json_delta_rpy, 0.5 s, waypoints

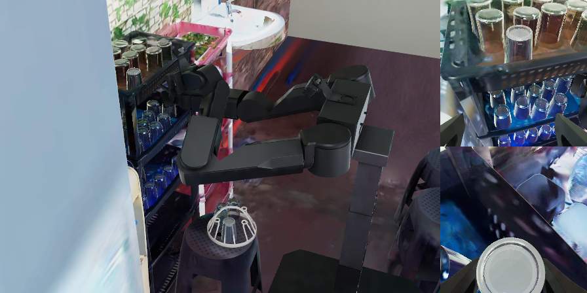R 744 -281 72, 62 -54 -57, -66 -75 -1, 49. L 550 67 365, 89 -27 -38, -29 -96 1, 71. Camera -167 1402 1137, 31 -76 -56, -93 -38 0

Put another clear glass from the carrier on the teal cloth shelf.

{"right": {"position": {"x": -0.2, "y": 4.6, "z": -4.3}, "rotation": {"roll": 0.4, "pitch": 0.6, "yaw": 0.5}, "grip": 0.07}, "left": {"position": {"x": 0.0, "y": 0.0, "z": 0.1}, "grip": 0.72}}
